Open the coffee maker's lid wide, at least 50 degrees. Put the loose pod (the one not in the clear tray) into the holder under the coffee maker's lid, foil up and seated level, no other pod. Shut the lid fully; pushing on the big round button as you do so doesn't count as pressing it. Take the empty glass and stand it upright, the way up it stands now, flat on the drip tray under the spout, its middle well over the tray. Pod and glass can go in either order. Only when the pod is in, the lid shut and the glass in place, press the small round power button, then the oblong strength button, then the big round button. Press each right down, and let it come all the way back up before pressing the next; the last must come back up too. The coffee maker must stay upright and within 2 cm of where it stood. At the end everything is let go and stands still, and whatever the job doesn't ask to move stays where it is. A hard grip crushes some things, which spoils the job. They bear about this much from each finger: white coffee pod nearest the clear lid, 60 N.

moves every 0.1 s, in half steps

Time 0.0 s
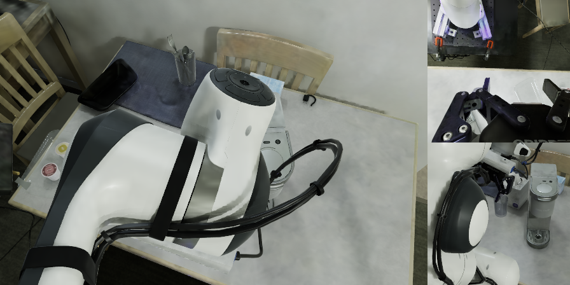C559 R478640285470593480408477530089e477565182

R518500508507496499493
R534500516515490496493
R563502527527484495484
R584502533535478492489
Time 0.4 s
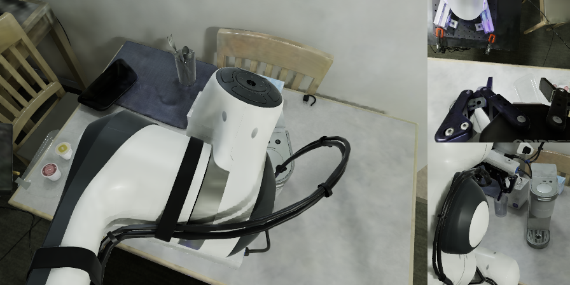C559 R480640288471594484406476526080e477565181

R575502524529482494491
R578500523532480493489
R583500525536478490489
R570500519530482492491
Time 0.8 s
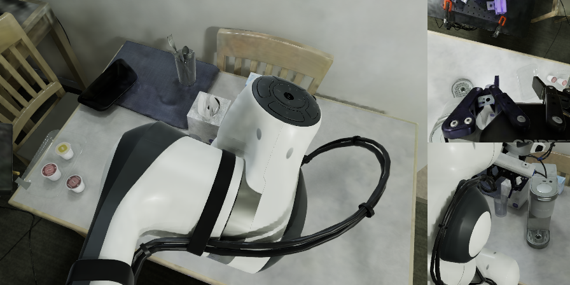C559 R492640294474597497404475511060e479566180

R577500520533480491489
R584500524536478490489
R571500518529482489491
R576502518531480490489
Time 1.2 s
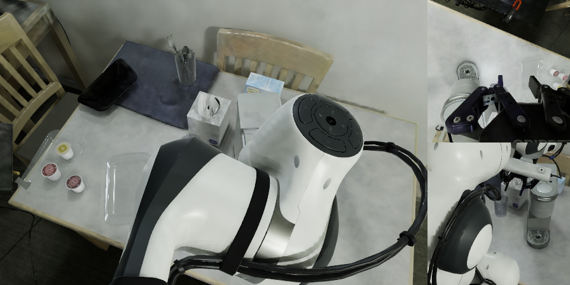C559 R502641299477597510403477498048e480567178

R582500523536478490489
R569500519528482491491
R575500519531480490489
R579500524534478489489
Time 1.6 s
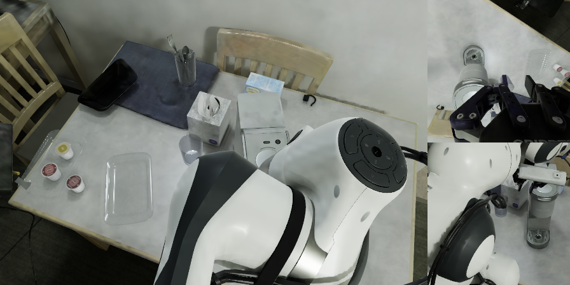C559 R513641303478595523403481486031e481568176

R566500520529480489491
R571500522531480490488
R569500528533478491488
R561500526528480491491
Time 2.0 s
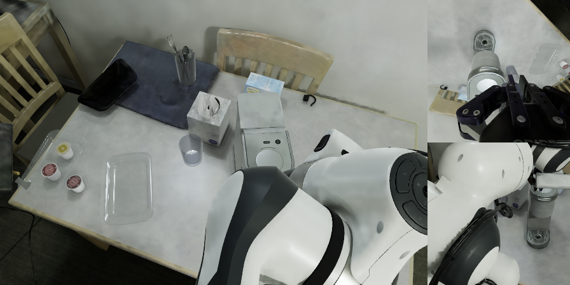C559 R523641307480591535404488475015e484568176

R554502525525482494489
R548502525522482495490
R541500526522484495492
R536500523520486496500
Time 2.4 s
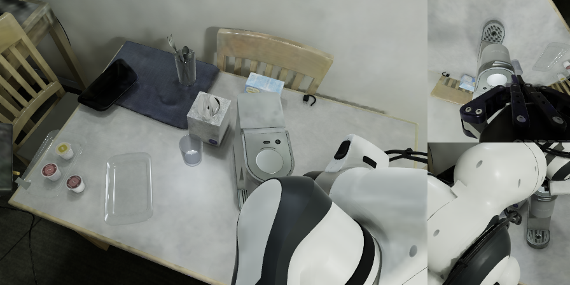C559 R531641309479588543406494467004e488568175

R529498522516490499500
R522496519513492500500
R520496518512492499490
R520494518512492499496
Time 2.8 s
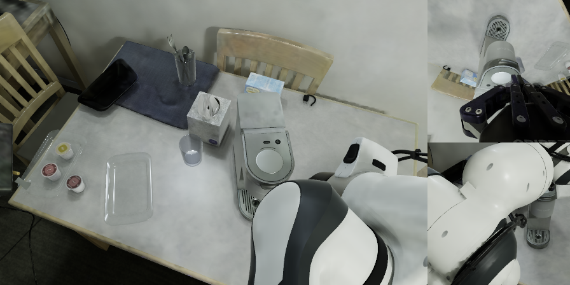C559 R534641310479586547407497463002e491568175

R519494520512492499496
R522494519513494500500
R518494517511494501500
R515494516508496502500
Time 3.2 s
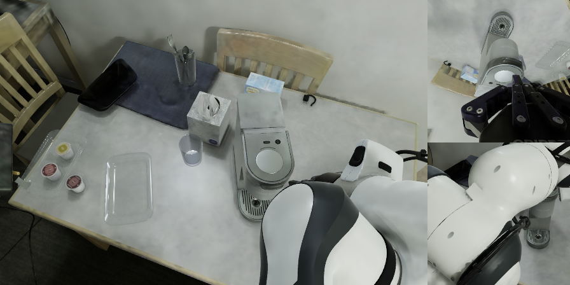C559 R536642311478584550408499461000e492568176

R509492513506498501500
R508492512
R508492512
R506492511
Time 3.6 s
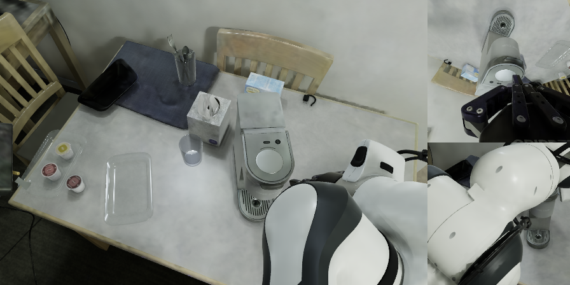C559 R536641312478583551408500460000e493568176

R507494510
R506496507
R503498504
hold
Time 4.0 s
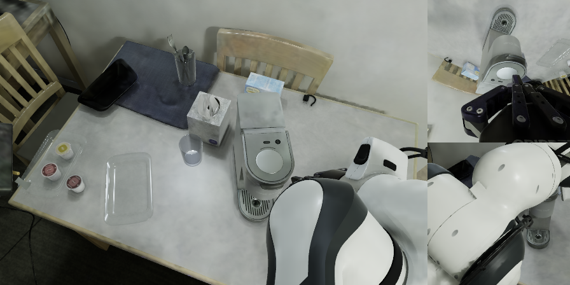C559 R537641313478583552408500460000e493568176

hold
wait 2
R497520496504500502500
R494538493505500503500
R488568488511500505500
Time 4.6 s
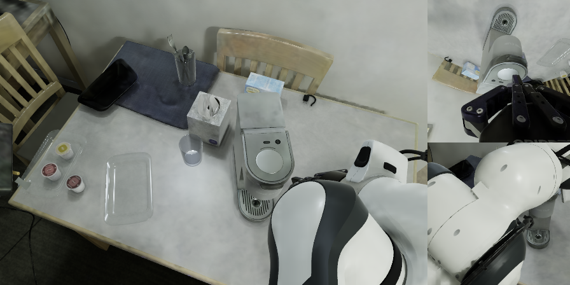C559 R537643313477582553408500460000e494568176

R483588483515500507500
R478596481516500508500
R476598480515500507500
R474594484513500506500
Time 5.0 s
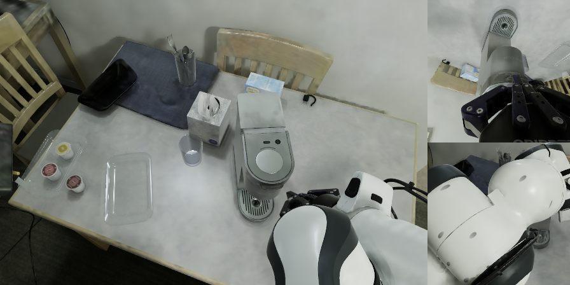C559 R537656312475578558408500461000e498569176

R475588488513498506500
R477582502509498504500
R478578514505498503500
R478554538
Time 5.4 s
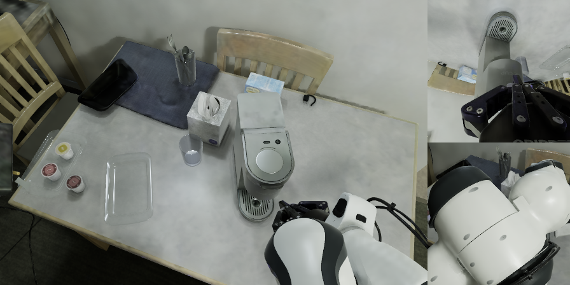C559 R535669312473574562408500461000e506570178

R476532557
R481498551
R489472537
R498440519495500497500
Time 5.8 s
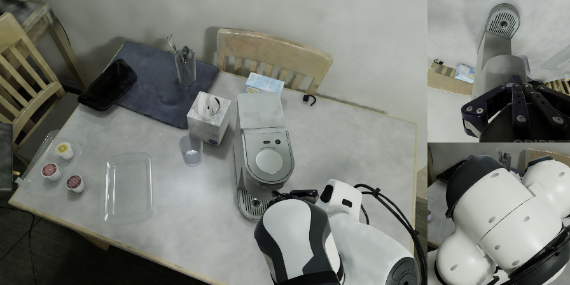C559 R532671318473574561409501459000e511569184

R498414508492502498500
R495392511486502498500
R495374520483500494500
R494370537479500493500
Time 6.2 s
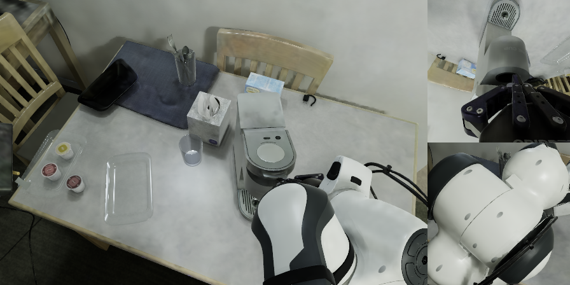C559 R532656322474577559409501459000e503567183

R495374548477502492500
R497396558476502491500
R499416564476504491500
R503446554477504492500
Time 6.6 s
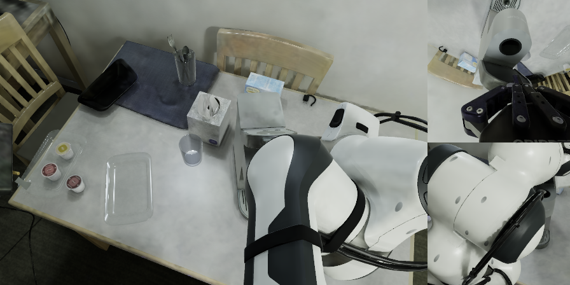C559 R531639330476581553409500459000e499564188

R506466545481504493500
R506482525485504495500
R506490511488504497500
R504494500491504496500
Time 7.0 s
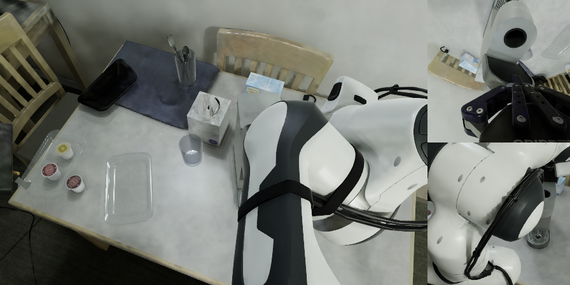C559 R531637335478584550409500459000e498562195

R502494496493504497500
R501494494493504497500
R501494494493504497500
R501496494494502499500
